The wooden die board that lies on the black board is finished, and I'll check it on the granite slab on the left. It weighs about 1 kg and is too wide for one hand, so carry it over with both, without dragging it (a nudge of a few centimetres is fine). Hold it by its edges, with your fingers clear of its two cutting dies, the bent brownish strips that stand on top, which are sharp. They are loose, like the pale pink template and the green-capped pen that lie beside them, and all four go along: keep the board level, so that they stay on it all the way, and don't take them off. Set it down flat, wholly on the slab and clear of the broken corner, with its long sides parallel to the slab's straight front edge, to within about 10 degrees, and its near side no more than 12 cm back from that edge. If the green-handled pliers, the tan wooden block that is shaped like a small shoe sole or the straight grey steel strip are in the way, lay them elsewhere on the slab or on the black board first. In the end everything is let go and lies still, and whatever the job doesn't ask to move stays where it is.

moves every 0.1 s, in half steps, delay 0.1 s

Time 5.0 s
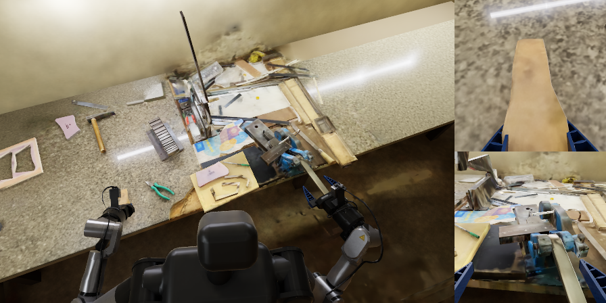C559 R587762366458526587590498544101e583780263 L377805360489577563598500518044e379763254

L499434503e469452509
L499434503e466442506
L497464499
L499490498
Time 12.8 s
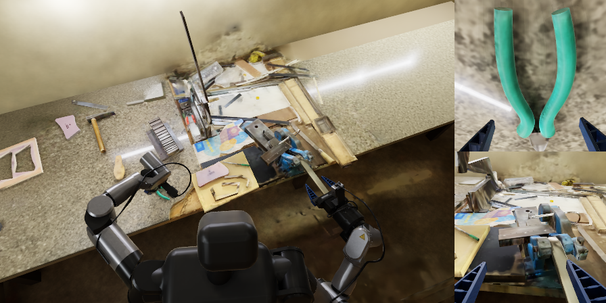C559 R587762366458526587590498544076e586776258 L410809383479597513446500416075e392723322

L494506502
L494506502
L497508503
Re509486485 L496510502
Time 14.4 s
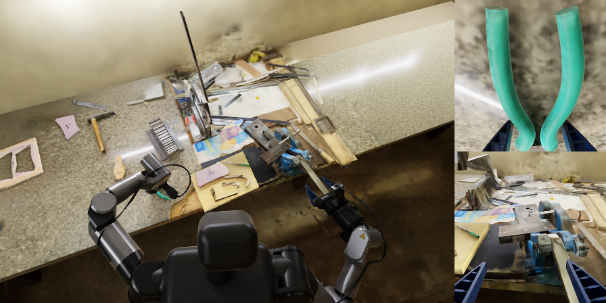C559 R587762366458526587590498544076e588774254 L409812383479597513447500415043e393721323

L500500500500500500460
L500500500500500500460
L500486500
L500470500
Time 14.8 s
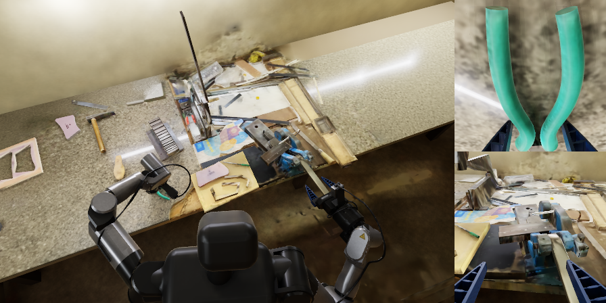C559 R587762366458526587590498544076e588774254 L409812383479597513447499415043e393720323

L499450503
L499440503
L500460504
L500486504e502484499
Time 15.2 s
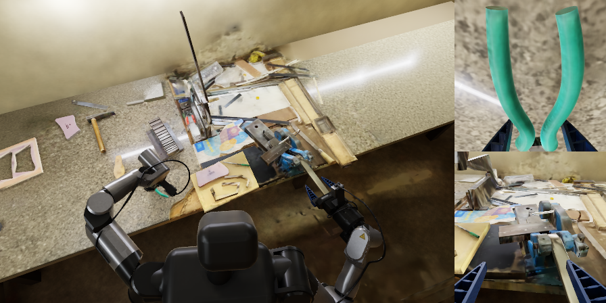C559 R587762366458526587590498544076e588774254 L409802384479597513447500416043e393716322

Le502488499
hold
hold
hold
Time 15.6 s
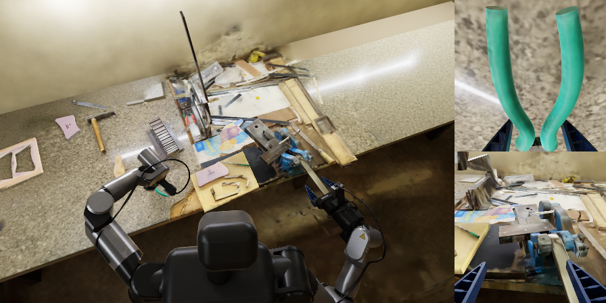C559 R587762366458526587590498544076e588774254 L409802384479597513446500416043e393715322

hold
L499498503e497500499
L499496509502502499490e497502499
L497492519506504498490e495508498
L495488530507506497490e492512497
L490484539509506496490e492516497
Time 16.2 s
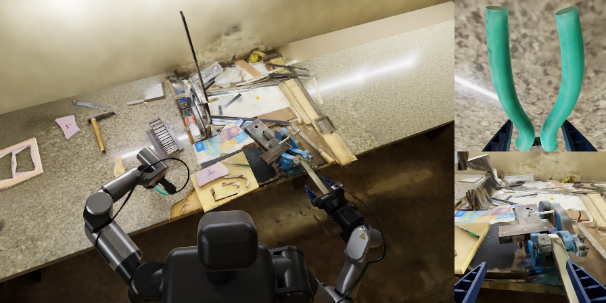C559 R587762366458526587590498544076e588774254 L408800387481597517444503417043e392716321

L487482542509506496490e492520497
L480478545512506497490e491524495
L470476547514506496490e488528492
L456474545512504497490e487530490
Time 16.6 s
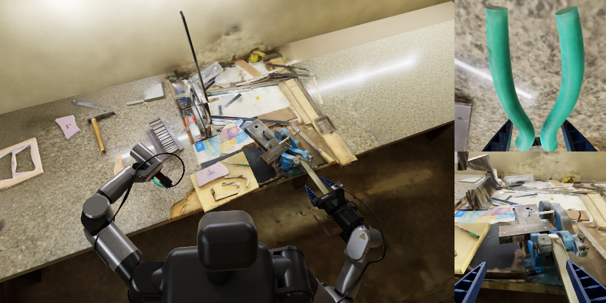C559 R587762366458526587590498544076e588774254 L405796397484595526439511422043e390721320

L439474541513500499490e486530488
L428476535513498499490e486532487
L412480524508496499490e484534483
L394486512506494499490e483532481
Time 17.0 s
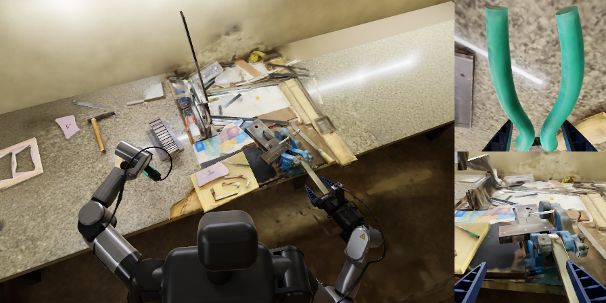C559 R587762366458526587590498544076e588774254 L389790405484593534438517423043e387727317

L384494499507492501490e482534477
L375502481505488502490e480534474
L365508464501486502490e479532472
L360516446496484502490e481528471
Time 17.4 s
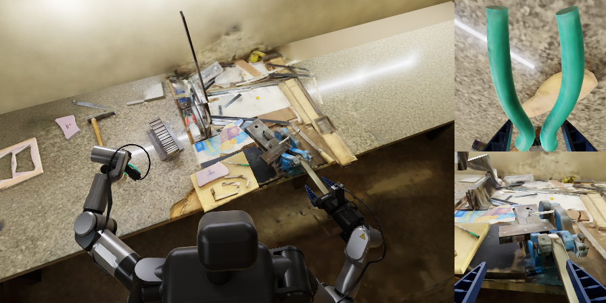C559 R587762366458526587590498544076e588774254 L363789403479591536442519421043e383734312

L363526428494484501490e480528469
L370534414494484501490e481528465
L375540401491484499490e480526463
L384542391488484498490e483522466
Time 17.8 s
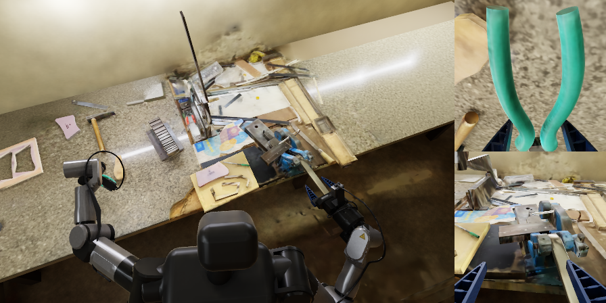C559 R587762366458526587590498544076e588774254 L335795386475592529450513414043e379739306

L397544385488484497490e484520468
L411546383488486497490e486518467
L427546385487486495490e486516467
L441542392489488494490e489512470
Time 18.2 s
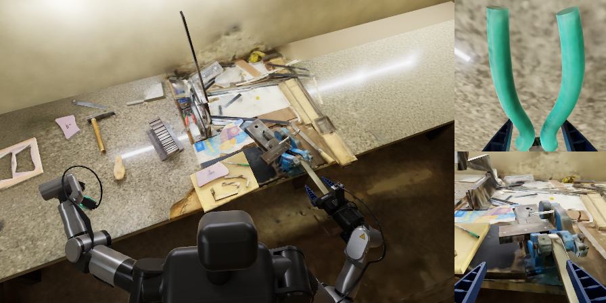C559 R587762366458526587590498544076e588774254 L315805360474595517460505409043e376743298

L452536401490490496490e490512472
L463530412491492495490e492510475
L475526430493494494490e495506483
L485520450494494496490e497504488
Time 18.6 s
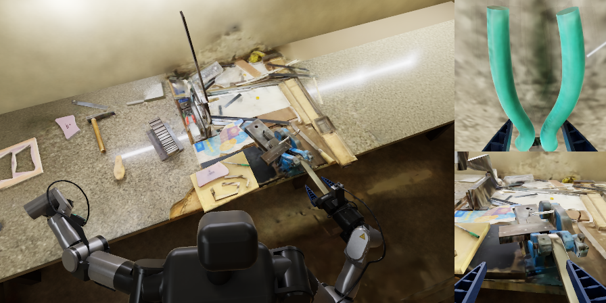C559 R587762366458526587590498544076e588774254 L308810344476597510464501407043e375745294

L492512471e497502493
L497504488e498502496
L498500496
hold
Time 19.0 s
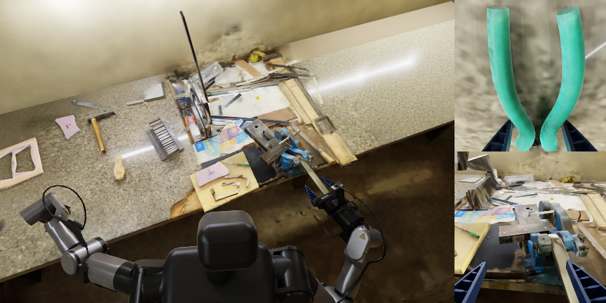C559 R587762366458526587590498544076e588774254 L306811340477597508466500406043e374745293

hold
hold
L500500500500500500540
L500500500500500500540
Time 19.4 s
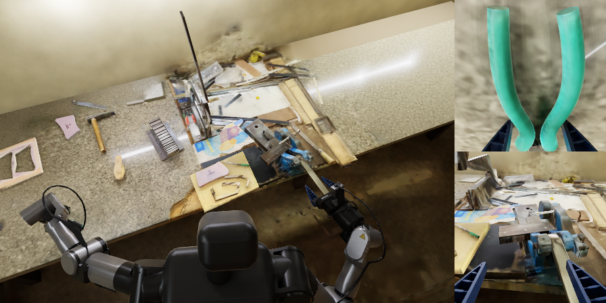C559 R587762366458526587590498544076e588774254 L306811340477597508466500406048e374745293

L500488500500500500540
L502476499500500500532
L499438503500500500518
L498412501500500500508
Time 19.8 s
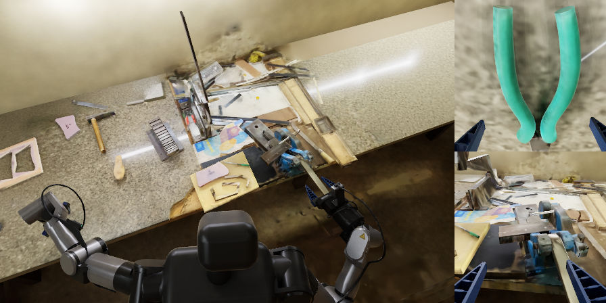C559 R587762366458526587590498544076e588774254 L307806340478597507466499406099e373741292

L496396506e475420476
L494400492
L492442492
L497482497
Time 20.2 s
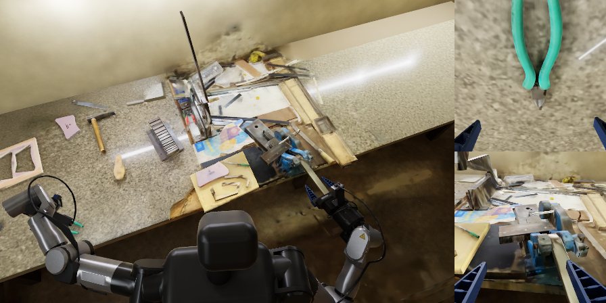C559 R587762366458526587590498544076e588774254 L306788341477597509466500406100e370730290

hold
hold
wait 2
L510510509501500497500e501504502
L541532535502498490500e507514517
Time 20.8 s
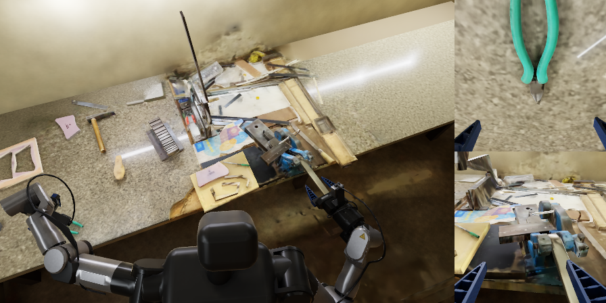C559 R587762366458526587590498544076e588774254 L307788341478597508466500406100e371730291

L588560574505498481500e516528537
L635578608506498473500e528536556
L680582632504500468500e542540573
L721574647501504467500e558536591
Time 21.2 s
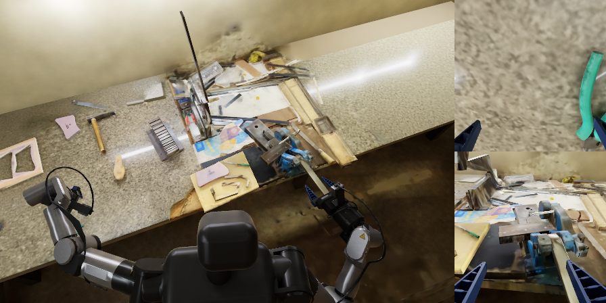C559 R587762366458526587590498544076e588774254 L333803361495599511470509405100e376735300

L756556648497504468500e575528601
L779532636495508472500e591514603
L791508618492512477500e604500602
L500500500500500500500
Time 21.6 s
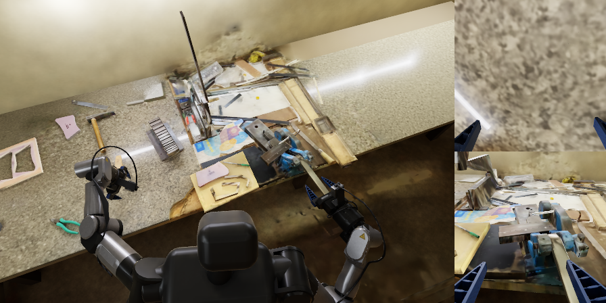C559 R587762366458526587590498544076e588774254 L383810387515598510469514406100e387739316

L500500500500500500500
L462508477490474507500
L557500526500506496500
L496500500
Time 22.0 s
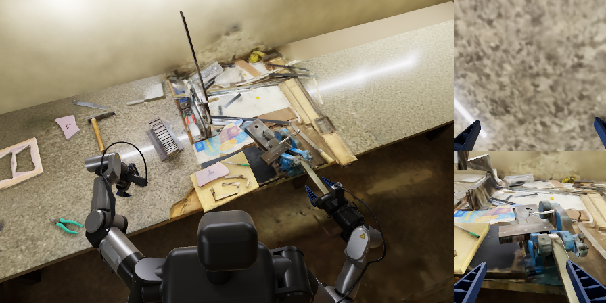C559 R587762366458526587590498544076e588774254 L381810386513599508474511404100e390739318

hold
hold
hold
L500480500
L500460500
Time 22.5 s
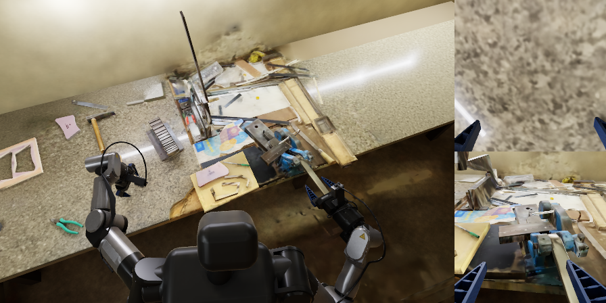C559 R587762366458526587590498544076e588774254 L381808385514599507474511404100e389736318

L495444504
L496440502
L496438502
L496438502
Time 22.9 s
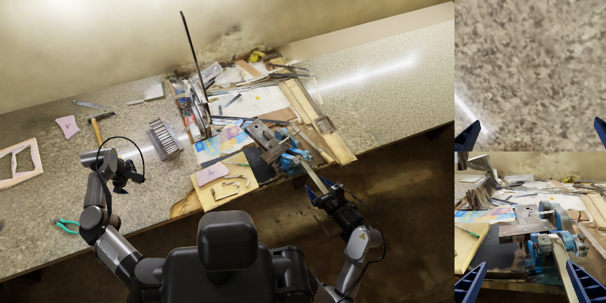C559 R587762366458526587590498544076e588774254 L381796386514599507474511404100e388729318

L496462502
L494486502
hold
hold
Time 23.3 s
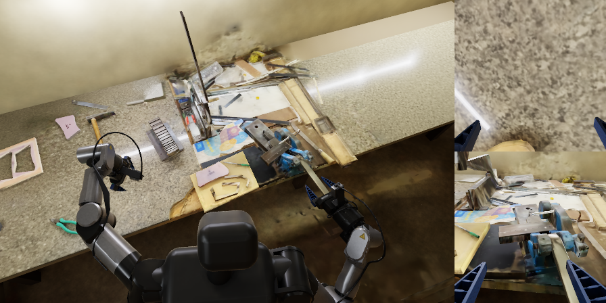C559 R587762366458526587590498544076e588774254 L381793386513599508474511404100e388725318

L513504505e504500505
L554512519498502496500e518502516
L605522533497508493500e541504535
L647526540496512491500e560502549
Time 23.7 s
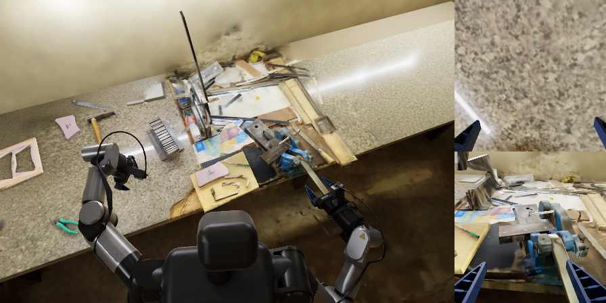C559 R587762366458526587590498544076e588774254 L392796389516599506472510404100e393725322

L670526537494512492500e575498553
L683524531492514497500e591494555
L679520522494512502500e599488549
L665514510496510506500e596484537
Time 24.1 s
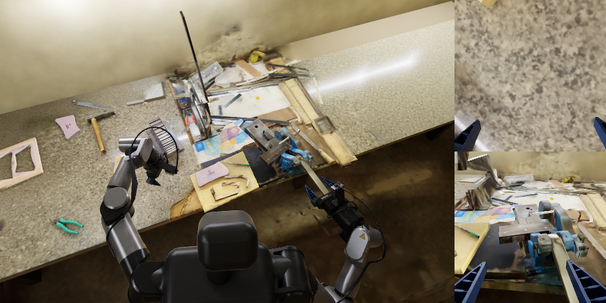C559 R587762366458526587590498544076e588774254 L429801396520598500466507406100e409724331

L640510502497510508500e592482528
L614506502499506509500e582484519
L576504500501502508500e561486511
L546502500502502506500e536490504
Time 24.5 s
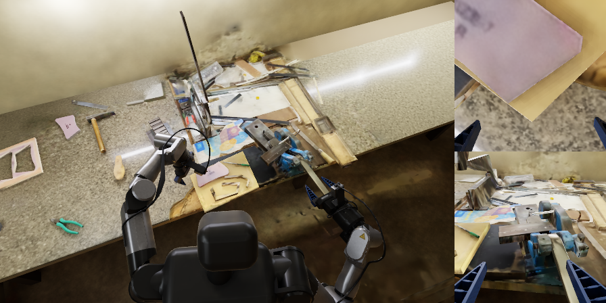C559 R587762366458526587590498544076e588774254 L455803395515599498462504408100e424721336

L513500501e516496502
hold
hold
hold
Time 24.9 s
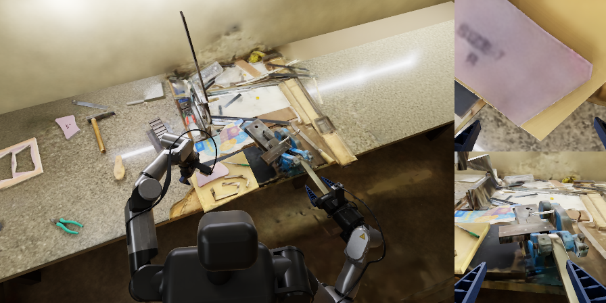C559 R587762366458526587590498544076e589773255 L456803395514599498461504408100e427720337

hold
R494498502499498498500e505496502
R482494510500492496500e518488506
R464488517502482495500e531474513
R448488522501474491500e545462518
R436492523497470488500e554448525
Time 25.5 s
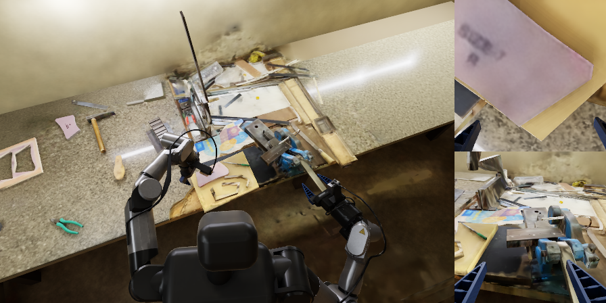C559 R578760370447527580582493557076e596766258 L456803395514599498461504408100e427720337

R425498523495468487500e558436530
R422508520493466488500e559424536
R423520513489464485500e557414543
R430534508485468485500e551404548
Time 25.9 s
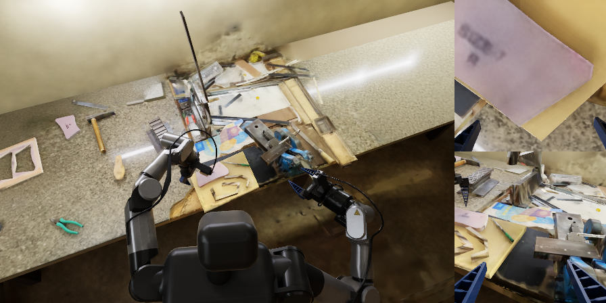C559 R562761374432537564565489575076e606750266 L456803395514599498461504408100e427720337

R441546505482472484500e543398551
R458558498479478481500e532396554
R476562495476482480500e521396554
R491564495478486479500e510400554
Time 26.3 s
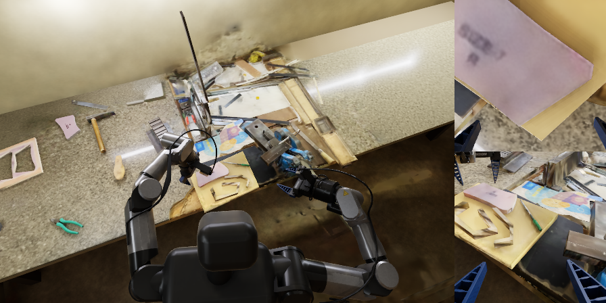C559 R554772374429554546551494586076e612730276 L456803395514599498461504408100e427720337

R507562497480492478500e501406549
R519556494482496477500e493416544
R528548495484500478500e490428537
R529540496488502481500e487442531
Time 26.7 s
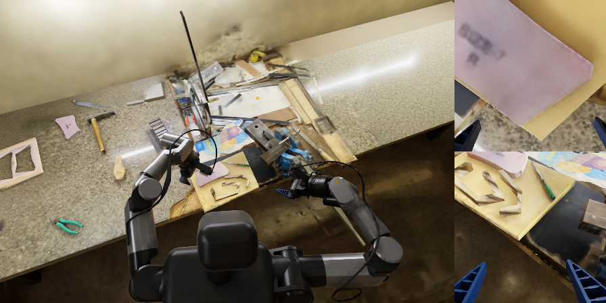C559 R557781373436567538548497587076e612716284 L456803395514599498461504408100e427720337

R527530497492500486500e489458524
R518518497496500491500e493474514
R507506501e498490505
hold
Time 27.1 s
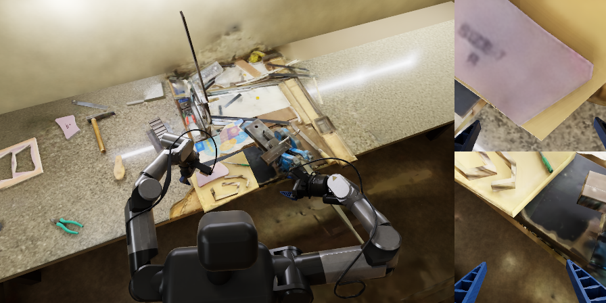C559 R561786373441573536549496587076e611709287 L456803395514599498461504408100e427720337

hold
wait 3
Re500500500
R501500502e500502500
R502504504499502503500e500506500
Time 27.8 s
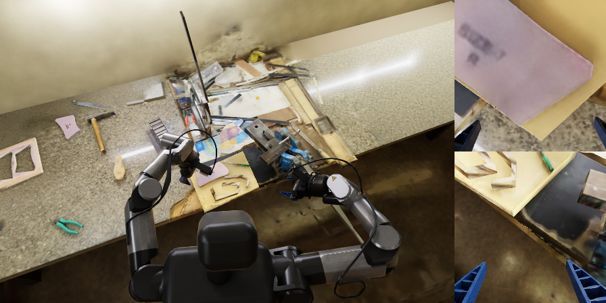C559 R561786373441573536548496587076e611709288 L456803395514599498461504408100e427720337

R502508504499504503500e502510499
R501510506499506503500e504514498
R499512507500506504500e504516498
R494514507500504504500e503520501
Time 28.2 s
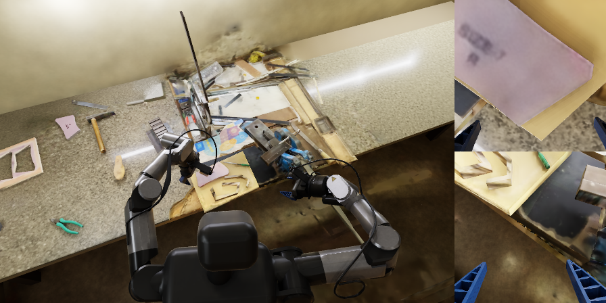C559 R561788374441572537552498585076e611712288 L456803395514599498461504408100e427720337

R492518508500504504500e502522506
R485520511500504504500e502524510
R479522511498502505500e500526515
R471522512498500505500e498526520
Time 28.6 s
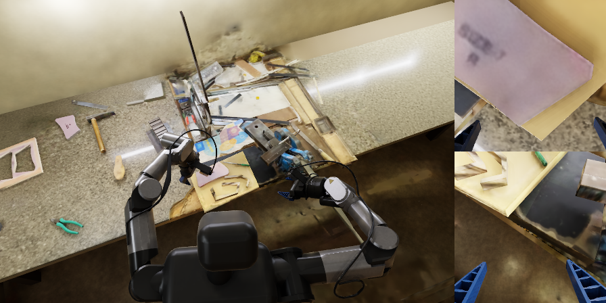C559 R558793375440571537554501584076e611716290 L456803395514599498461504408100e427720337

R466524512498500505500e497526523
R461524510497496503500e495524528
R456526510496494502500e493520534
R453522511498494501500e490516537
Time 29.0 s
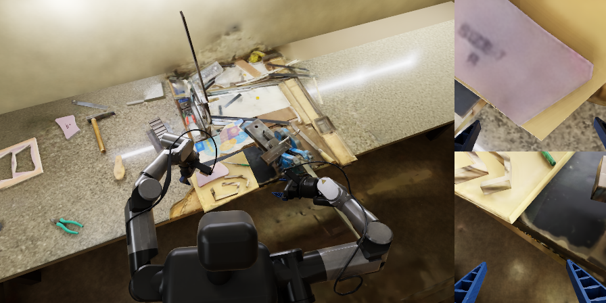C559 R552798377438570535553504585076e610720295 L456803395514599498461504408100e427720337

R453522511497492499500e488512538
R454522509497490497500e485510541
R456520508498490496500e484504539
R460516508499490494500e483498537
